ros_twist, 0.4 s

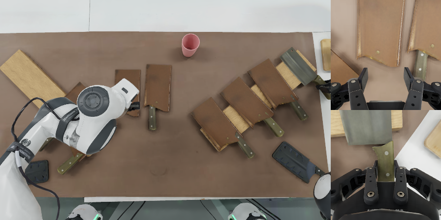R 646 -740 34, 11 9 -99, 55 -84 -1, 34. L 535 157 124, 8 1 -100, 4 -100 -1, 63. Camera 436 -8 860, 12 0 -99, -1 -100 0

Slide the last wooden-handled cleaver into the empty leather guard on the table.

right_twist: {linear: {x: -0.001, y: 0.000, z: 0.004}, angular: {x: 0.00, y: 0.00, z: 0.00}}
right_gripper: {position: 0.000}
left_twist: {linear: {x: 0.000, y: 0.000, z: 0.000}, angular: {x: 0.00, y: 0.00, z: 0.00}}
left_gripper: {position: 0.063}
